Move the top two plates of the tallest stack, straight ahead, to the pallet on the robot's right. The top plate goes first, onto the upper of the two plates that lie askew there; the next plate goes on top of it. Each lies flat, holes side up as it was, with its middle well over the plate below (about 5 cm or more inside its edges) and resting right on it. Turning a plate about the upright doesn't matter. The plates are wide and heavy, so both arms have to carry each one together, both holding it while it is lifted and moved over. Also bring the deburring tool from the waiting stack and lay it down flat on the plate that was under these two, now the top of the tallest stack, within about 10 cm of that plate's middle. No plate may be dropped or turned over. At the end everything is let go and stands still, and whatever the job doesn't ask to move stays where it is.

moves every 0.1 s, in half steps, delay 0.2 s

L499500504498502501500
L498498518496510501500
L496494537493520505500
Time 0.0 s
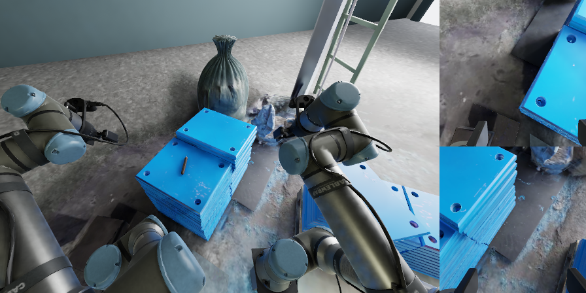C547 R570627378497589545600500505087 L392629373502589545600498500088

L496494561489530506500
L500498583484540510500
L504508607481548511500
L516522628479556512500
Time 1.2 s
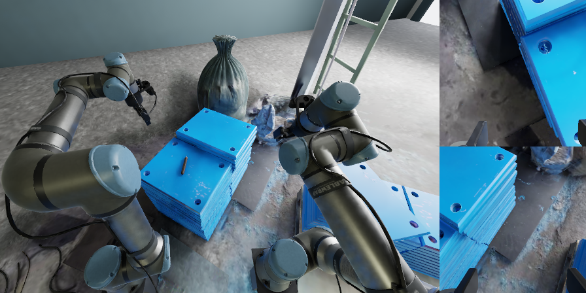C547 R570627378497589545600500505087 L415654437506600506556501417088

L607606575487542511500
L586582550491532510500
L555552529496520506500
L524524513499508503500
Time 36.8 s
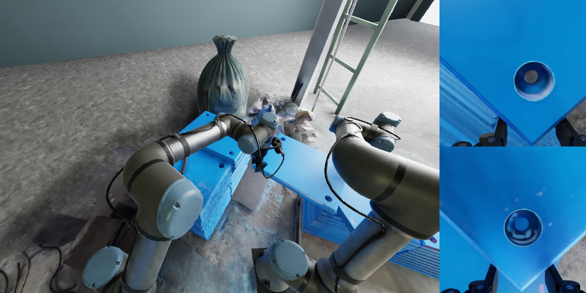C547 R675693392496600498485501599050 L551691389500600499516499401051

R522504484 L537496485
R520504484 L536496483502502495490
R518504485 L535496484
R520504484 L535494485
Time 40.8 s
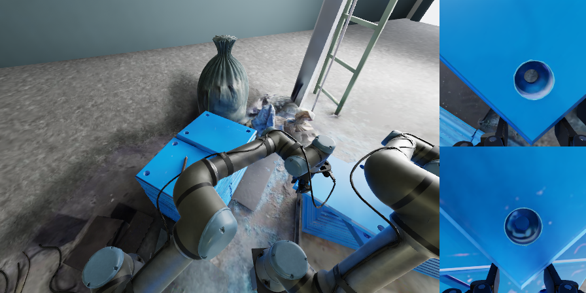C547 R721695359498600499490500599048 L597696362501600500511500401050

R508504493 L522492490
R511504490 L525492487
R510504492 L523490488
R504504494 L520490491
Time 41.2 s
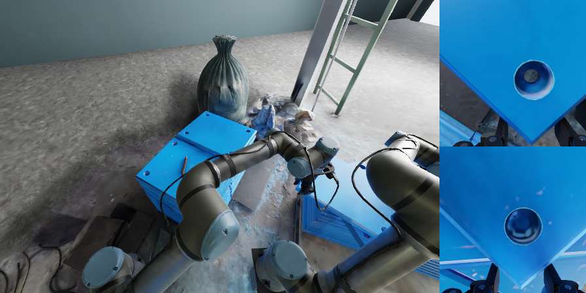C547 R724696357498600499490500599048 L600696360501600500511500401050

R505504496 L518492491
R505504496 L519492493
R505506496 L520492491
R505504496 L518492491
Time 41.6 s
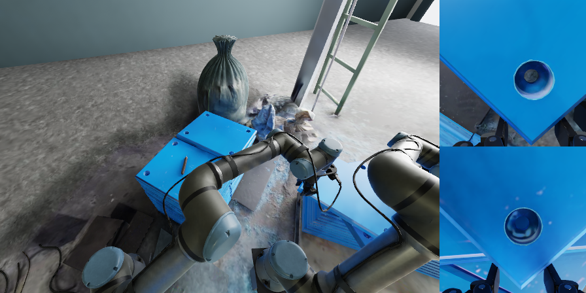C547 R726696356498600499490500599048 L602696359501600500511500401050

R503504497 L518492491
R503504497 L517490494
R501504497 L517490494
R501504497 L515490495
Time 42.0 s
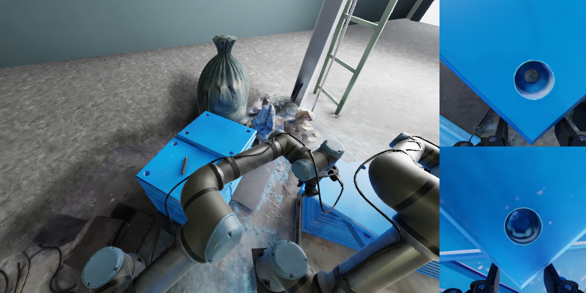C547 R728696355498600499490500599048 L603697358501600500511500401050

R501504497 L515492495
R499506498 L514492493
R499504498 L515490495
R499504498 L515490495
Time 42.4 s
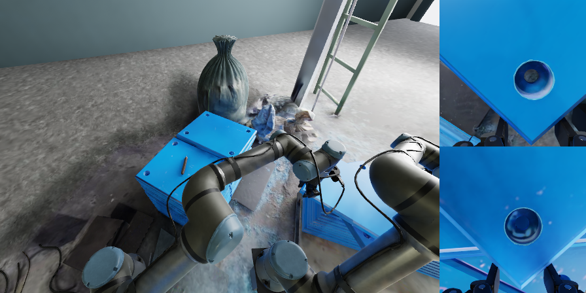C547 R729697354498600499490500599048 L604697357501600500511500401050

R499504498 L515490495
R497504499 L513490495
R498504501 L513492495
R498506501 L513492495
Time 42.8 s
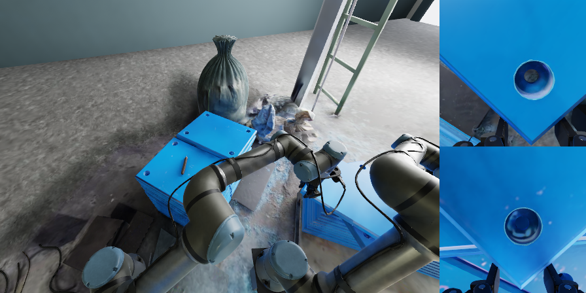C547 R729697354498600499490500599048 L605697357501600500511500401050

R498508501 L513494495
R497508499 L513494495
R497508499 L513494495
R497506499 L513492495
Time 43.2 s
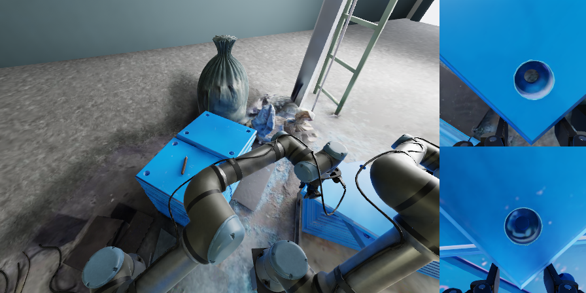C547 R730698354498600499490500599048 L606698356501600500511499401050

R498506501 L512492498
R496504501 L512490498
R496504501 L512490498
R496502501 L510488499
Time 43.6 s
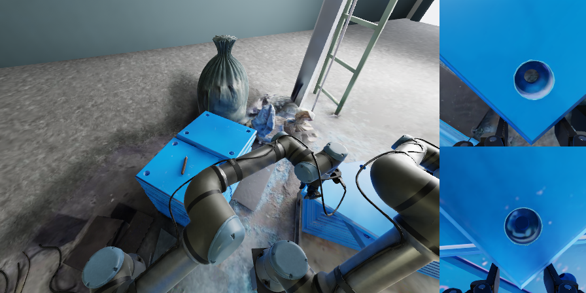C547 R730698353498600499490500599048 L606699356501600500511499401050

R496502501 L510488499
R494502502 L510488499
R494502502 L509488497
R494502502 L509488497
R496504501 L510490499
R496506501 L510490499
R496508501 L510492499
R496508501 L510494499
R494510500 L508496497
R494510500 L508496497
R494510500 L508494497
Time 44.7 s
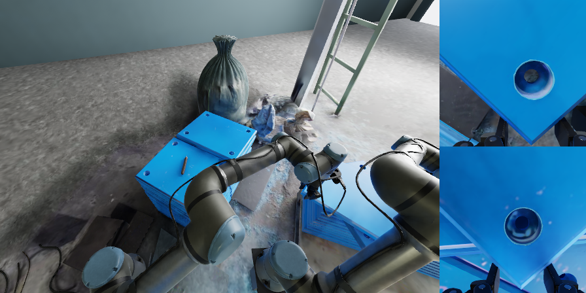C547 R730699353498600499490500599048 L606699356501600500511500401050

R496506501 L510488499
R496508501 L508490499
R496508501 L508490497
R496508501 L508490497
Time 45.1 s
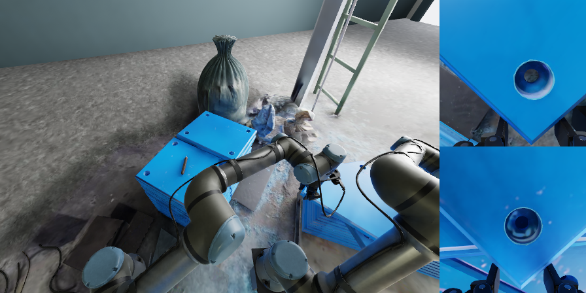C547 R730700353498600499490500599048 L606701356501600500511499401049

R496508501 L508490497
R496506501 L508490497
R496506501 L508490497
R496506501 L508490497
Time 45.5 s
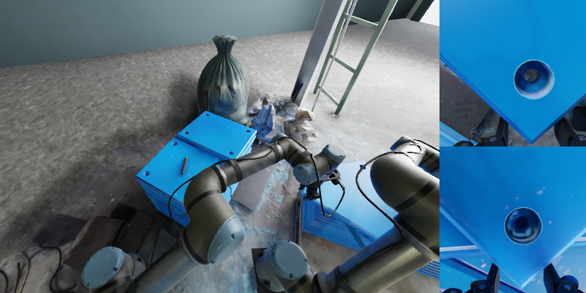C547 R730700353498600499490500599047 L606701356501600500511500401049

R496506501 L508490497
R496506501 L508490497
R496506501 L508490497
R496506501 L508490497
R496506501501502502540 L508490497501502497538
R496506501501502502540 L508490497501502497538
R496506501501502502540 L506490498501502497538
R500506500500500500532 L502494499501500497531
R500506500500500500520 L501496502501500497518
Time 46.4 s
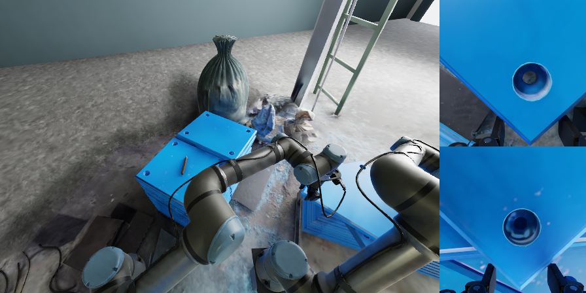C547 R730700354497600500490500600067 L607700356502600500510500400069

R500504500500500500508 L501494502500500500506
L499494503
L499496503
hold
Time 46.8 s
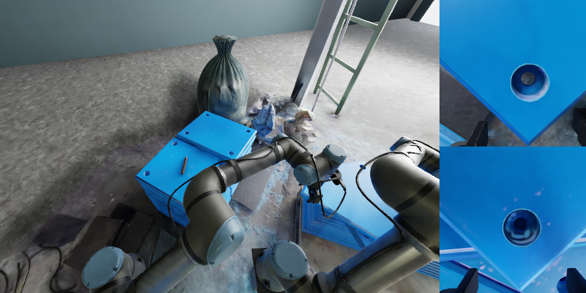C547 R730701354497600500490500600087 L607699356502600500510500400087

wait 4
R500486500 L500486500
R500470500 L500470500
R500442500 L500442500
R503422501 L500424500
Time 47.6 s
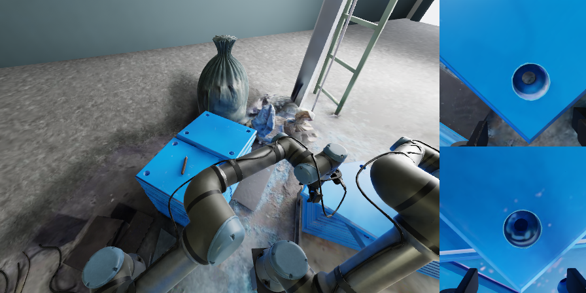C547 R730700353497600500490500600087 L607698356502600500510500400087

R503416501 L500418500
R503420501 L500424500
R500450500 L500458500
R502474499 L500482500
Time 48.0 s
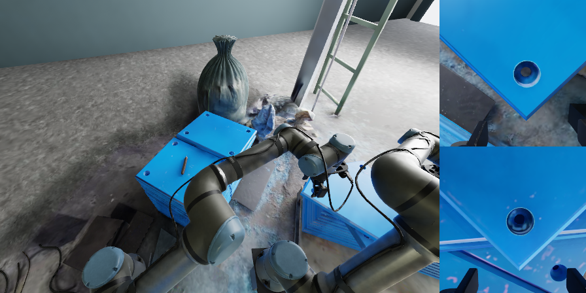C547 R730688353497600499490500600087 L607685356502600500510500400087

R500494500
R503494501
R502494499
R502494499
hold
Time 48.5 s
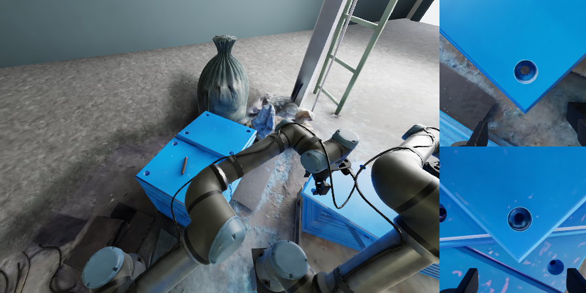C547 R730684354497600500490500600087 L607682356502600500510500400087

hold
hold
hold
hold
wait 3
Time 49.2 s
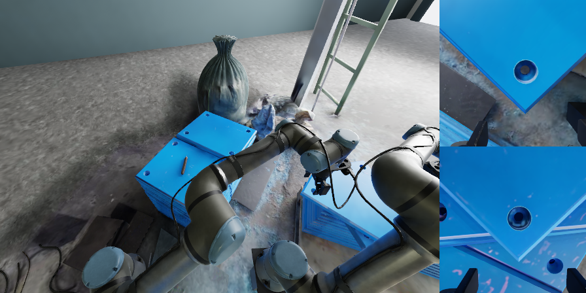C547 R730683353497600500490500600087 L607682356502600500510500400087

L491500518
L464498566500498500500
L419494637500496500500
L368488702500494500500
L315488746501492502500
L368490666
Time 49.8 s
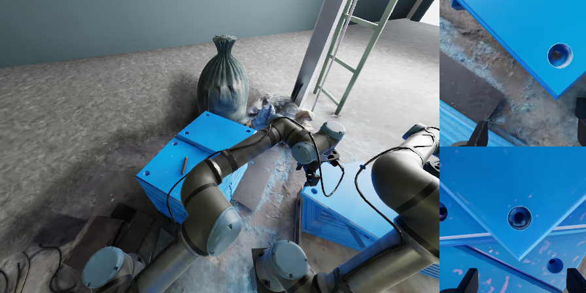C547 R730683353497600500490500600087 L597682371502600500511500401087

L336490672501494502500
L280490694501494502500
L302490672501494502500
L281492654500494500500
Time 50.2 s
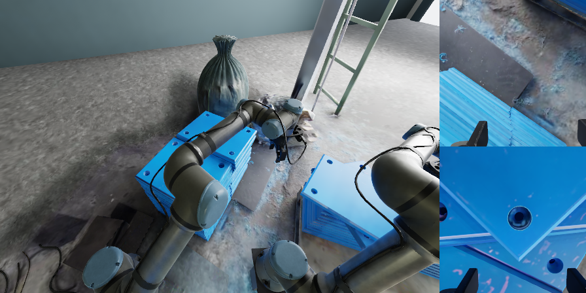C547 R730683353497600500490500600087 L567681406500600500515500401087

L235494651498492501500
L264496630498492501500
L267494597499494503500
L238498582499494503500
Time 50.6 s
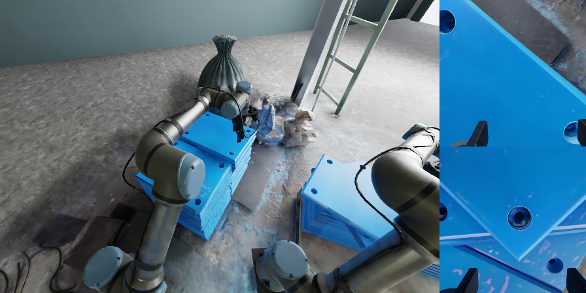C547 R730683353497600500490500600087 L522681438499600498520499402087

L266498570498494501500
L289498540498494501500
L290500525498494501500
L242500521498492501500
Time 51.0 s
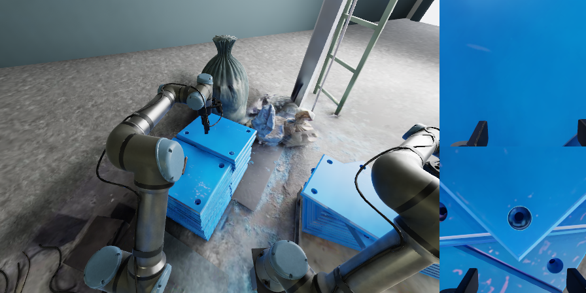C547 R730683353497600500490500600087 L479681451498600497523497403087

L310500503
L383498499
L451498498
L490496501
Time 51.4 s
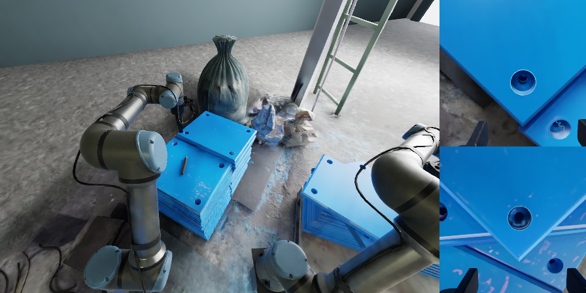C547 R730683353497600500490500600087 L442682453498600495527496404087

hold
L501496502
L501496502
L500496500
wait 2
R495500515
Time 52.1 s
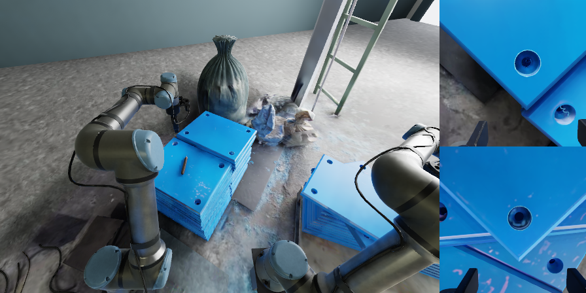C547 R730683353497600500490500600087 L439682453498600496527496404087

R478502557501498502500
R452502617
R418506675501494502500
R382510720499494503500
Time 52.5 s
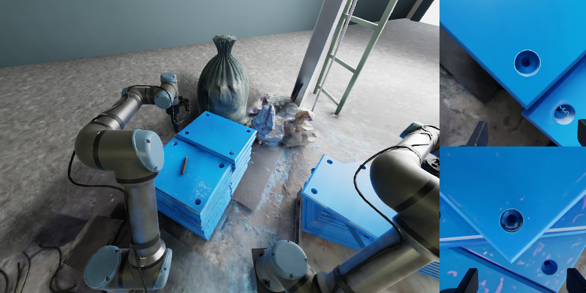C547 R726683362497600500490499599087 L439682453498600496527497404087

R343512753499492503500
R389510671
R363510676499494503500
R316510699499492503500
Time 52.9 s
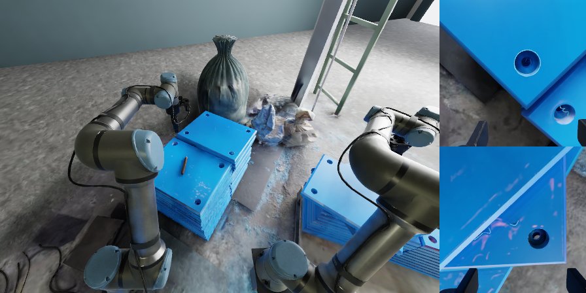C547 R703684402496600500486500599087 L439682453498600496527497404087

R334510678499492503500
R312512664499494503500
R268512671497494503500
R290510650499494503500
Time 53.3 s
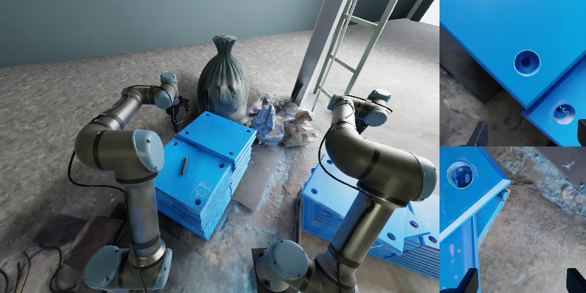C547 R678685428495600499482500598087 L439682453498600496527497404087

R285510625499494503500
R254512619496494501500
R280510603496494501500
R291510576496494501500
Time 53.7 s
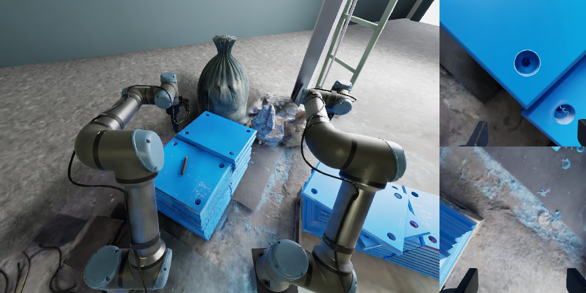C547 R631687458493600498478501598087 L439682453498600496527497404087

R276512562498494501500
R300508553
R330510535498496501500
R341508524496496501500
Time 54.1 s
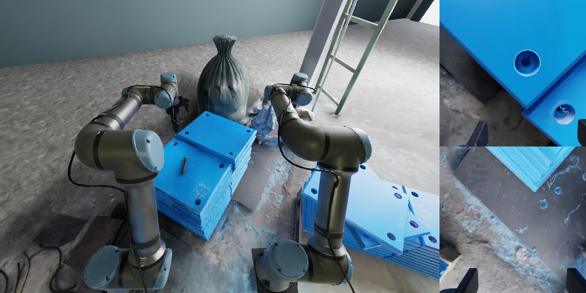C547 R596688470493600496475502597087 L439682453498600496527497404087

R313510524
R387508510
R450506503
R485506501
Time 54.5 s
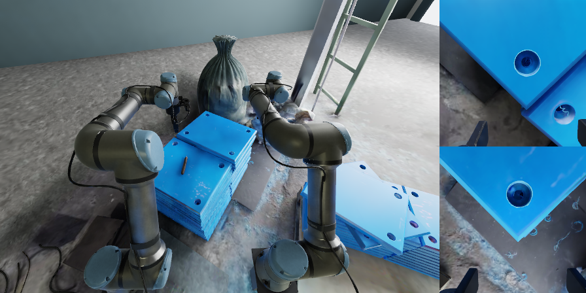C547 R566688474492600495473503596087 L439682453498600496527497404087

R496504501
R496504501
R496504501
R498504501
R498506501
R498504501
R498504501
hold
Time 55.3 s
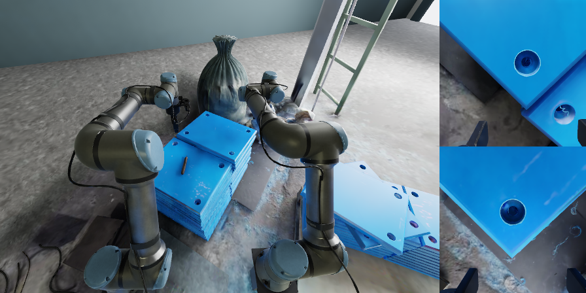C547 R564689474492600494473503596087 L439682453498600496527497404087

R498502501
R498502501
R497502499
R497504499
R497504499
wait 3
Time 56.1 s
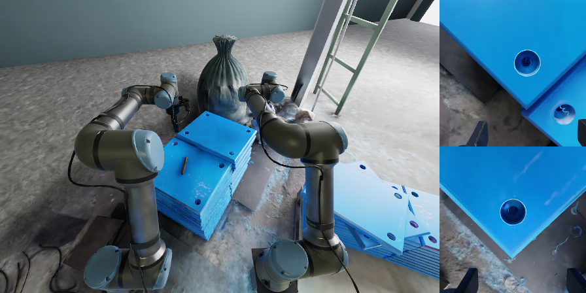C547 R564689474492600494473503596087 L439682453498600496527497404087

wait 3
R501508496500500500472 L501508502500500500473
R500516489500502500472 L501518502500500500473
R500522487500502500473 L503526501500500500473
R500520487500502500489 L502530499498502501488
R501520491 L502528499
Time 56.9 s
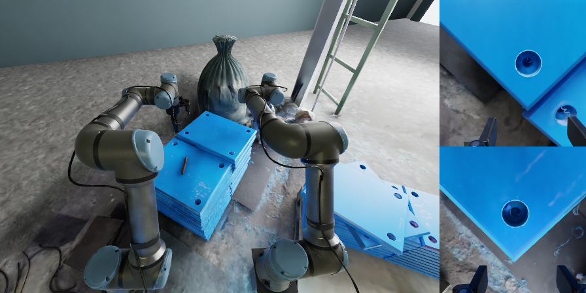C547 R564692473492600494473504596065 L439683454498600496527497404066

R501520491500502500500 L500528500
R499520496 L500530500
R499520498 L500530500
R498520501 L499528498
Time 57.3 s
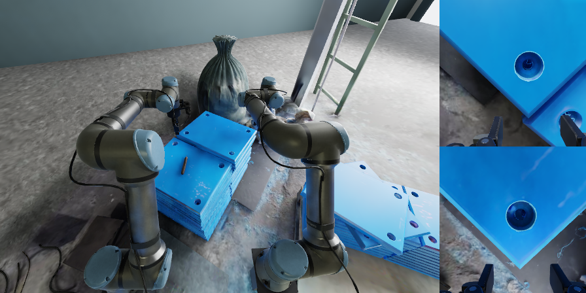C547 R564696471492600494474504597060 L439687453498600496526497404060

R499518498 L499520498
R499518498 L499518498
R499516498 L500518500
R497518499 L500522500
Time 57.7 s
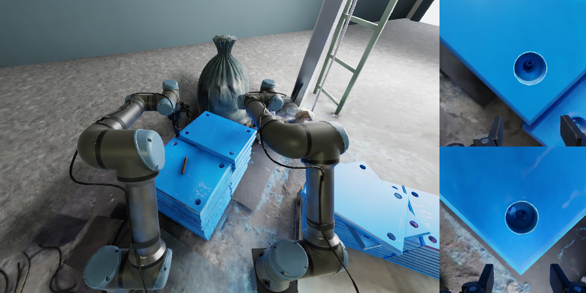C547 R564699471492600494474504597060 L439691453498600496526497404060

R497518499 L500520500
R497516499 L502518499
R497514499 L503516501
R495512498 L504514501
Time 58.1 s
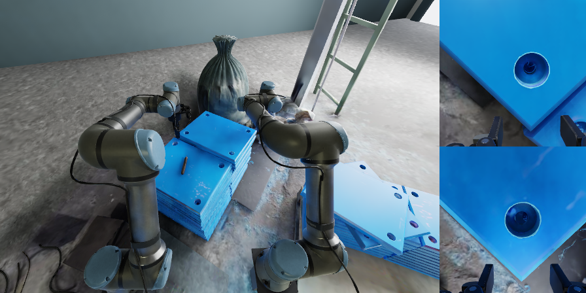C547 R564701471492600494474504597060 L439694453498600496526497404060

R495510498 L504514501
R496508499 L504512499
R497508499 L503510501
R496506499 L504508501
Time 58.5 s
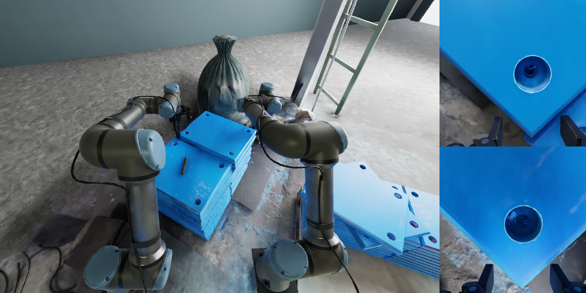C547 R563703471492600494474504597060 L439695453498600496526497403060

R495506498 L505508502
R495504498 L505508502
R495506498 L505508502
L504506501
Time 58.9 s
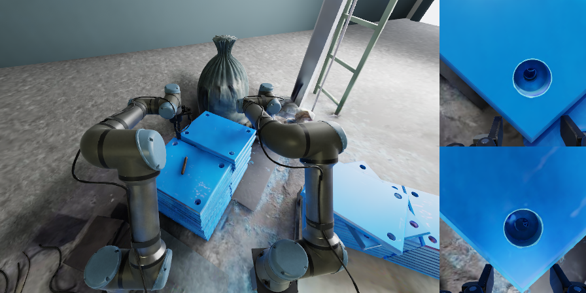C547 R562704470492600494474504597060 L440696453498600496526496403060

R496500499 L504504501
R496498499 L503504503
R496498499 L505504502
R496498499 L505504502
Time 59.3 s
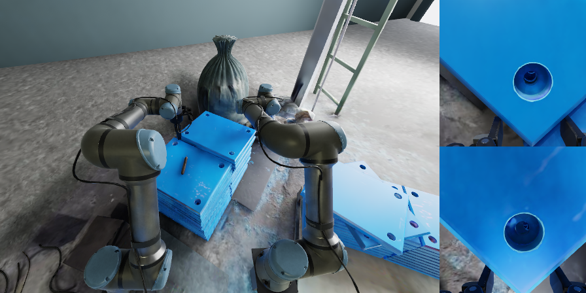C547 R561705470492600494474504597060 L441697453498600496526496403060

R496498499 L504504501
R494498500 L504504501
R493496498 L504504501
R493496498 L504504501
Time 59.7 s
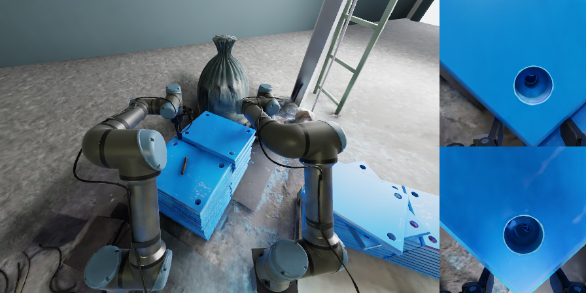C547 R561705470492600494475504597060 L441697454497600496526496403060

R493496498 L507504502
R490496497 L507504502
R490496497 L507502502
R491496499 L507502502
R491496499 L507502502
R491496499 L507502502
R491498499 L507502502
R491498499 L507502502
R491498499 L507502502
R491496499 L507502502
R491496499500500500460 L507502502499502498460
R491496499500500500460 L507502502499502498460
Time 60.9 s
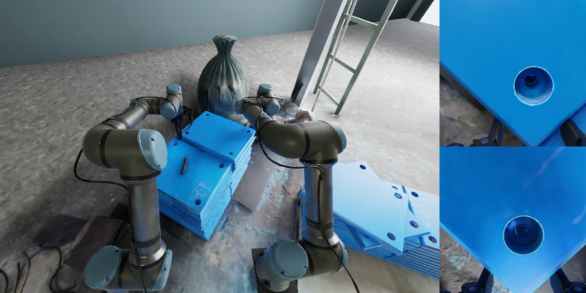C547 R561705470493600494475504597060 L441697454497600495526496404060

R491498499500500500460 L507502502501502497460
R491498499 L506502500
R491498499 L508502499501500497460
R491498499 L508502499501500497460
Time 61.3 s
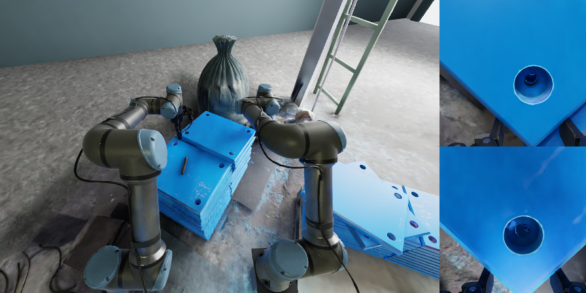C547 R561705470493600494475504597060 L441697454497600495526496403057

R491498499 L508500497499500498460
R491498499 L508498499501500497460
R491496499 L508500499499500498460
R491498499 L508500499499500498460
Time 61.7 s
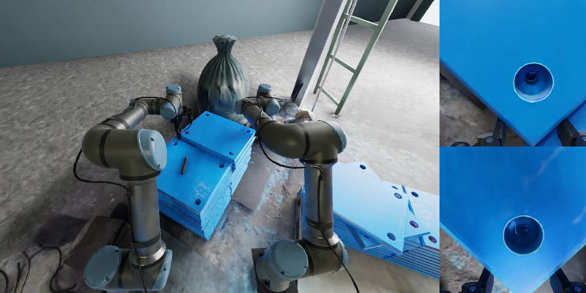C547 R561705470493600494475504597060 L441697454497600495526497403054

R491498499 L508500499
R491498499 L508500499
R491498499 L508500499
R491498499 L508500499
